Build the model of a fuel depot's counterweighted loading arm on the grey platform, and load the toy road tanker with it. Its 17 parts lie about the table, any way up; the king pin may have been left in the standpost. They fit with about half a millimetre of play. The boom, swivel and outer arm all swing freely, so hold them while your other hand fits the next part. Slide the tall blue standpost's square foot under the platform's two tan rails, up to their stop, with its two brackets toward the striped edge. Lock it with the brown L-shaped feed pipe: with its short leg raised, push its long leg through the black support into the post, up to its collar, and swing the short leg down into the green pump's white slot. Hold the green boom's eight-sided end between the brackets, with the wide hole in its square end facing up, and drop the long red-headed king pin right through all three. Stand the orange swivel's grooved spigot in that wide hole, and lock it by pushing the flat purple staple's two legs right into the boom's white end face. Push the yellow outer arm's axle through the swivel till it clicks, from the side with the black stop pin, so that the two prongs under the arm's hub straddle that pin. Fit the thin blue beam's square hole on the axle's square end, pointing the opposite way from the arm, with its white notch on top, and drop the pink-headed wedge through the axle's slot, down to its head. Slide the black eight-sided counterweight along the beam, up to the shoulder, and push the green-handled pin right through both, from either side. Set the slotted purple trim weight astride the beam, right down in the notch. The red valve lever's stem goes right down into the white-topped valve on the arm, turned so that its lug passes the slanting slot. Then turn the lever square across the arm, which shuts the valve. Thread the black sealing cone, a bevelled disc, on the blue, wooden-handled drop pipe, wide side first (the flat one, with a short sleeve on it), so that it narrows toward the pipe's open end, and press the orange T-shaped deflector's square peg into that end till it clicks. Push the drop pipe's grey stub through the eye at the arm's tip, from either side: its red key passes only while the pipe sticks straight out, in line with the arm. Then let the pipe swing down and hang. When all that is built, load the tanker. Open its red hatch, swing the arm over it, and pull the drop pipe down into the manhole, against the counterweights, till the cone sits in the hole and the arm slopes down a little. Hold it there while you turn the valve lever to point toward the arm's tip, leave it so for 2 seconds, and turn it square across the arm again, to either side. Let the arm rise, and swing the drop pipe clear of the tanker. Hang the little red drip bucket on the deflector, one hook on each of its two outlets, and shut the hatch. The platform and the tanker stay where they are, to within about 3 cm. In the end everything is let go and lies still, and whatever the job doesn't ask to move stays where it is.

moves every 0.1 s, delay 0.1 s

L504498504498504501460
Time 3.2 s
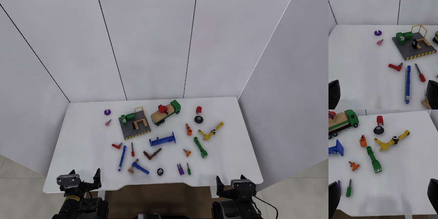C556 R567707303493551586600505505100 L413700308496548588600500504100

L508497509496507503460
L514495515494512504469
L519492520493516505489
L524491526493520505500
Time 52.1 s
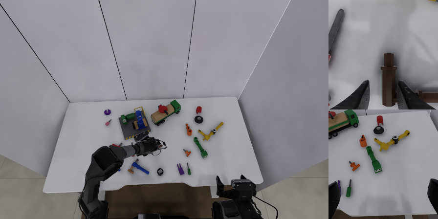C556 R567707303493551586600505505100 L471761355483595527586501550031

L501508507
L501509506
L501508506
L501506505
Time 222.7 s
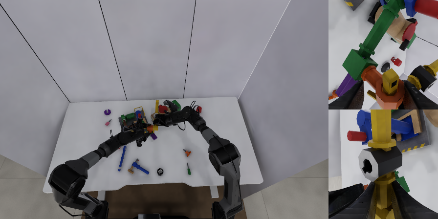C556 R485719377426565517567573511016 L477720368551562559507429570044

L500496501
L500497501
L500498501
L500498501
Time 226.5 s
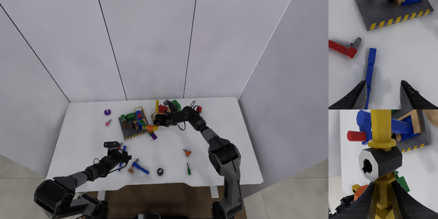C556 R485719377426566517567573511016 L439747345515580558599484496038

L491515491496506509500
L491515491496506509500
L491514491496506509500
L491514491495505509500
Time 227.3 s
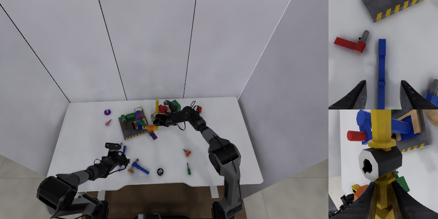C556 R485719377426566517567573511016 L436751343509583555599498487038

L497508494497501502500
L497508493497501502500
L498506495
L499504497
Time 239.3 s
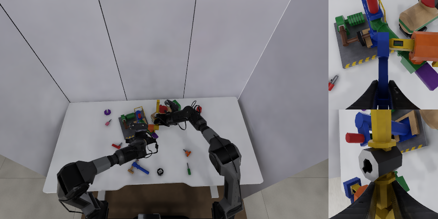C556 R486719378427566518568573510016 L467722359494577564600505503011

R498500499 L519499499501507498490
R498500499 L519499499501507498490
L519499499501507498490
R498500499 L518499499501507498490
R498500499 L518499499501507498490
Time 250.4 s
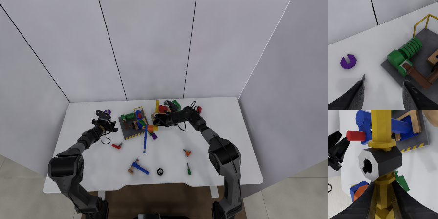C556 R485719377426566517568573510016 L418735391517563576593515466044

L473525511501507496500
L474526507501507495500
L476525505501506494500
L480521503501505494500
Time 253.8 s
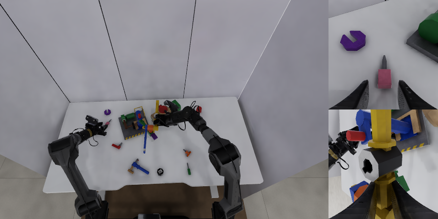C556 R485719377426566517568573510016 L401760399538558572588500453033

L504507506
L504507507
L504506506
L504506506
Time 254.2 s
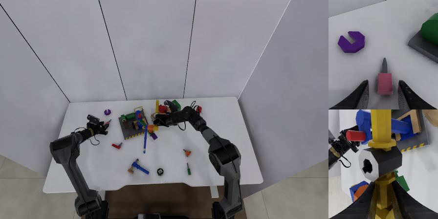C556 R485719377426566517568573510016 L402762401538558572588500453033

L504507506
L503506505
L502504503
L502503501
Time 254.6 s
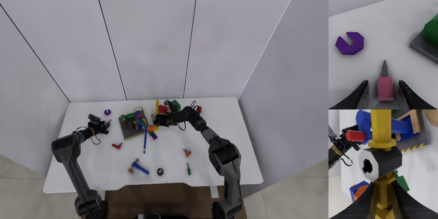C556 R485719377426566517568573510016 L403763403538558572588500453033

L502502500
L502502500
L502503500
L501502500
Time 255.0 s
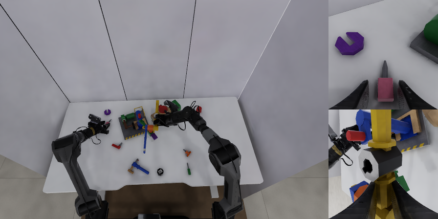C556 R485719377426566517568573510016 L403763403538559572588500453033

hold
hold
hold
hold
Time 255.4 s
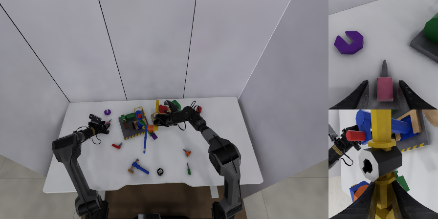C556 R485719377426566517568573510016 L403764403537559571589501453033

L500500500500500499481
L500500500500500499481
L500500500500500500490
hold
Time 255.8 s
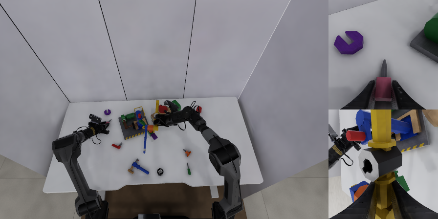C556 R485719377426566517568573510016 L403764403537559571589501453018

hold
hold
L500500500500500500482
hold
hold
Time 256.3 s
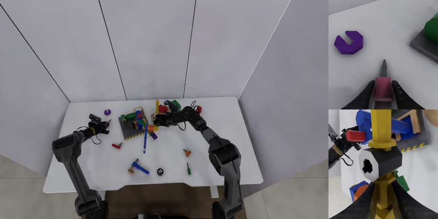C556 R485719377426566517568573510016 L403764403537559571589501453017

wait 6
R500498500503500500490 L500490500
R501497499506500501490 L501480500501501501490
R501496499509500501490 L504471502502503506490
R501496499510500501490 L508465504505505511490
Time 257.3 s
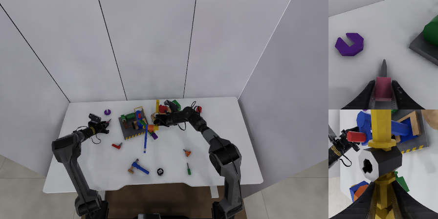C556 R486719377427565520568572514016 L403760403537559572588502453017

R500497498507500500490 L513469505506507516490
R499498498504500500490 L516473505507509519490
R499498498 L518477503507510521490
R499499498 L518479503507510522490
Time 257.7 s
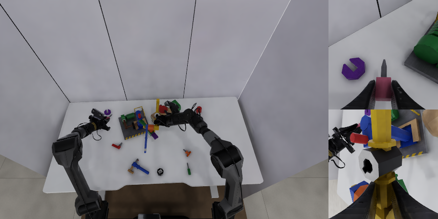C556 R486718378427564524568571518016 L408751406533560573581522446017

R499499498 L518478502508509522490
R499499498 L517477502508509521490
R499499498 L517476500508509521490
R499499499 L518476500507509521490
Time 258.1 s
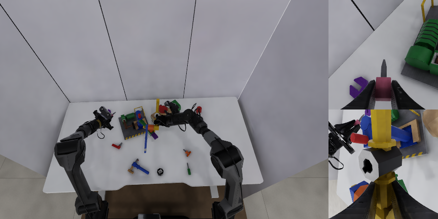C556 R486718377427564524568571518016 L414745407528560575568542440017

L519476498507509521490
L519476497507509521490
L519477496506509521490
L518477495506509521490
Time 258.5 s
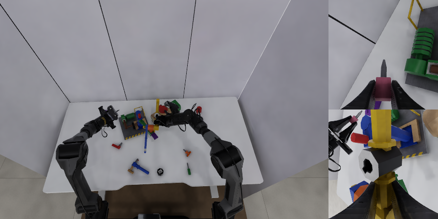C556 R486718377427564524568571518016 L421737407523560577548561438017

L519477493506509521490
L519478492505509521490
L520478491505509521490
L519479490505509521490
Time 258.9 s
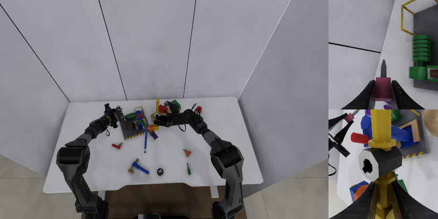C556 R486718377427564524568571518016 L428730405519559578525574438017

L519479489505510521490
L519479488504510521490
L519479487504509521490
L518479487504509521490
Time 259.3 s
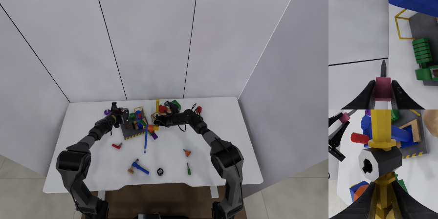C556 R486718377427563524568571518016 L435724403515558580500581441017

L517479486505510522490
L517478486505510523490
L517479485504510523490
L517479485504510523490
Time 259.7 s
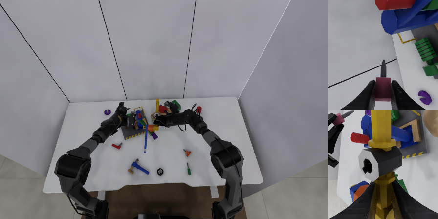C556 R486718377427563524568571518016 L443717399512557581474581447017

L517480484503510522490
L517479484503510521490
L517479483503510521490
L517479482502510521490
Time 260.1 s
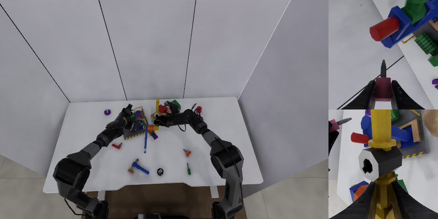C556 R486718377427563524568571518016 L450712393509557582448572455017

L516481481502510521490
L516482481501510520490
L515484481500510520490
L514485480500510519490
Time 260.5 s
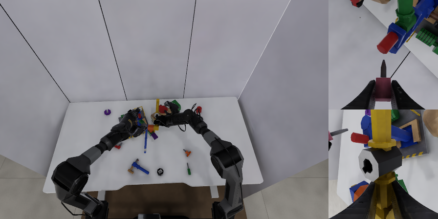C556 R486718377427563524568571518016 L456708387507558581427558465017

L514486478499511519490
L514486477499512520490
L515486477499513520490
L515487476498513520490
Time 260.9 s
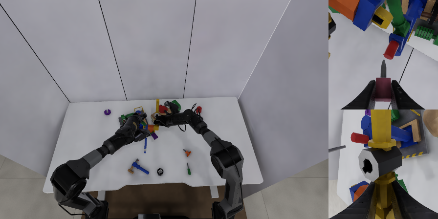C556 R486718377427563524568571518016 L463705380506560580412541476017

L514488475497513519490
L512489475497512519490
L507492482498508513490
L505493484499508511490
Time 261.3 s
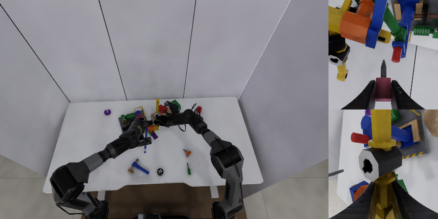C556 R486718377427563524568571518016 L468703372505564577403520489017

L504493485499507510490
L504493485499507510490
L502493488499506508490
L500497491499504506490
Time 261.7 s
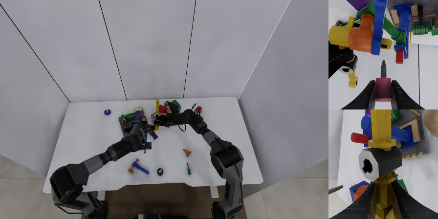C556 R486718377427563524568571518016 L471702367504566575400509498017

L500500494499504506490
L501502495499503505490
L501503495499503506490
L500505495499503506490
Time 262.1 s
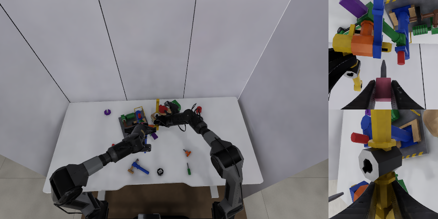C556 R486718377427563524568571518016 L472702365505567575400505502017

L499505496499503505490
L499505497499502504490
L498505498
L498504498
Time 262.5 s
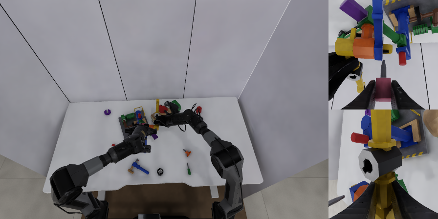C556 R486718377427563524568571518016 L472703365505567574400502505017

L497504498
L497504498
L498503499
L498502499
hold
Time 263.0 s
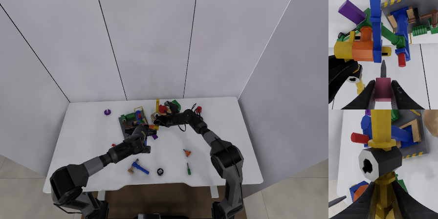C556 R486718377427563524568571518016 L472703364504567574400500506017

hold
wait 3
L501502502
L501505503501500501490
L501507504502500502490
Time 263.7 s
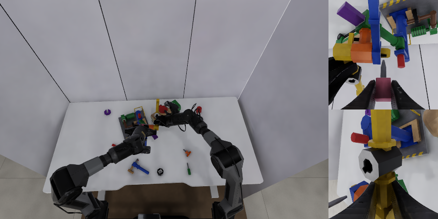C556 R486718377427563524568571518016 L472704364504568574400499505017

L501506504502500502490
L501502503
L502500503
L502499502
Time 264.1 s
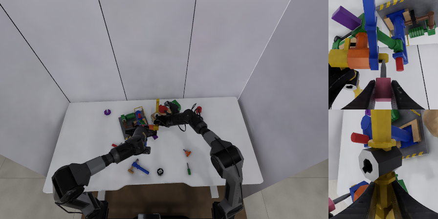C556 R486718377427563524568571518016 L471706365501567574400497505017

L501499502
L501499502
L501499502
L502499501
L502499501
hold
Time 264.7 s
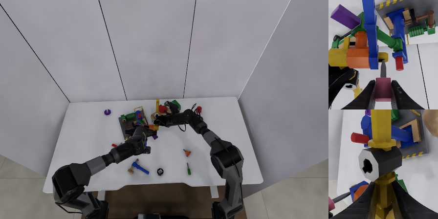C556 R486718377427563524568571518016 L471706365501567574400496505017

hold
hold
hold
hold
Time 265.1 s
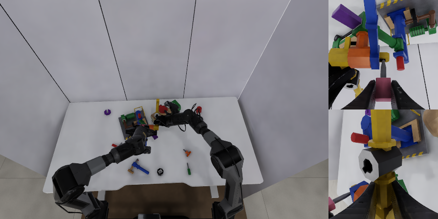C556 R486718377427563524568571518016 L472706365502567574400497505017

hold
L502499501502500500490
L502499501
hold
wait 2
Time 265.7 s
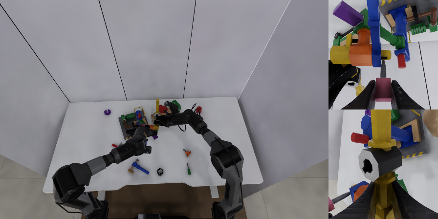C556 R486718377427563524568571518016 L472706365502565576400497505017

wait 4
L499500500499500500490
L498500500498499500490
L498501501
L498502502
L498503502
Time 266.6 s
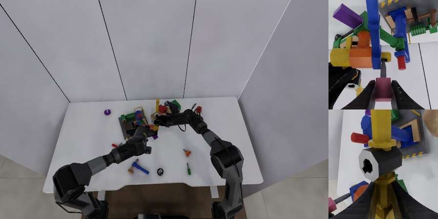C556 R486718377427563524568571518016 L472706365502566575400496505017

L499503502
L498504503
L498505503
L498507503
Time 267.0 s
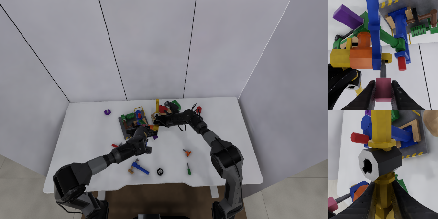C556 R486718377427563524568571518016 L472707365502566575400497505017

L498509503
L499509503
L499510504
L499510504
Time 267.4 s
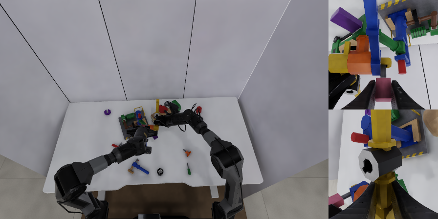C556 R486718377427563524568571518016 L472709366501566575400496505017

L499509503
L499508503
L498507503
L498505503
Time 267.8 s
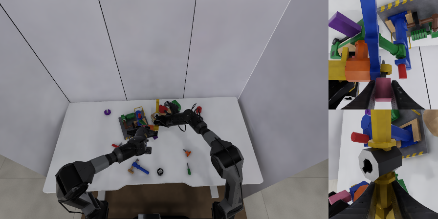C556 R486718377427564524568571518016 L472712367501566575400496505017

L499504502
L499504501
L499503501
L499503501
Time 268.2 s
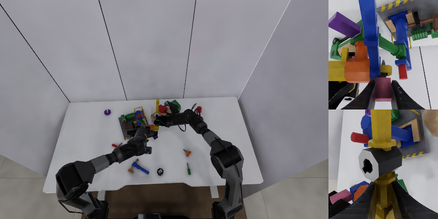C556 R486718377427564524568571518016 L472712367502566575400497505017

L499503501
L499503501
L499503501
L498503501
L499503500
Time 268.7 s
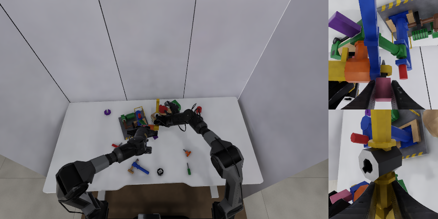C556 R486718377427563525568571518016 L472712367502566575400497505017

L499502500
L499502500
L499502500
L499502500
L499502500
L499502500
L500500500
L500498500500500500490
L500498500501500500516
L500499500500500499516
L500499500500500500513
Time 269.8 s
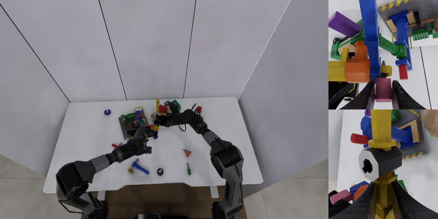C556 R486718377427563525568571519016 L472714367501567574400496505031

L501494500
L502492500
L501492500
L501492500
L501493500
L501493500
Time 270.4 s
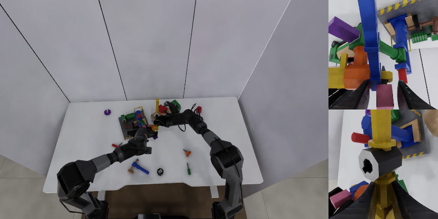C556 R486718377427563525568571519016 L472714368501567574400496505032

L500495500
L500497500
hold
hold
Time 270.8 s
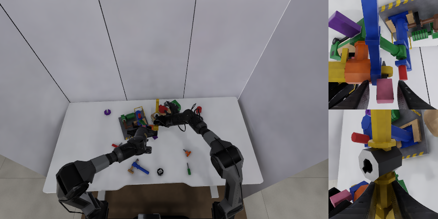C556 R486718377427563525568571519016 L472712368502566575400497505032

hold
L500496489499499499529
L499491478498498498529
L497494465495496495516
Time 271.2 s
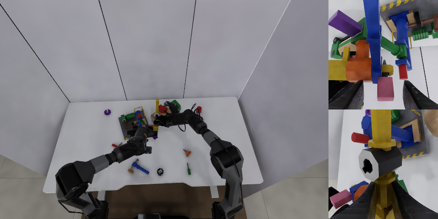C556 R486718377427563525568571519016 L473711366503566575400499505052

L493501457492494494500
L492506463492495495500
L492514464490493494500
L492521463488491492500
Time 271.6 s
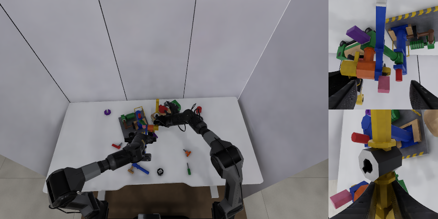C556 R486718377427563525568571519016 L471709354505571570400507500060

L493521468489491493500
L497525467488490494500
L500528466486489494500
L500523473488491495500
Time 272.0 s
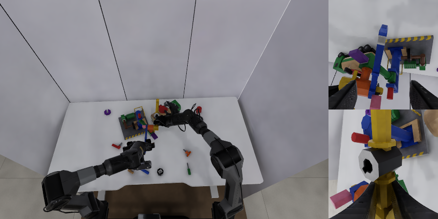C556 R486718377427563525568571519016 L470715344505579562402515489060

L505526474487490496500
L510529473486488497500
L509526478488490499500
L514527480488490500500
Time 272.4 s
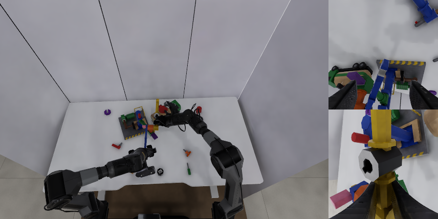C556 R486718377427563525568571519016 L472721337504585552404518478060

L518528481488490500500
L523532480488489501500
L524534480487488501500
L525535481488488503500
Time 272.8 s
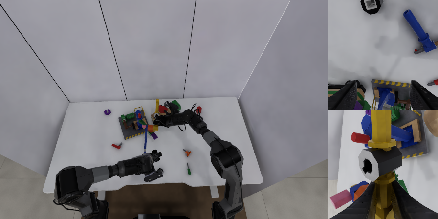C556 R486718377427563525568571519016 L480730331499591540407515465060

L525535482488489503500
L517527486492492503500
L513525487493493503500
L512524488494493504500
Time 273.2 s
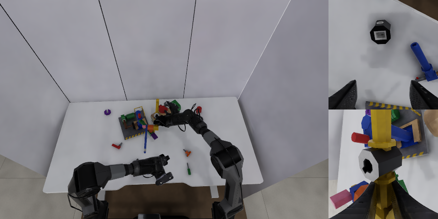C556 R486718377427563525568571519016 L487738327494595531411509456060

L512524488494494504500
L508520490495495504500
L505517491495496503500
L504515491496496503500
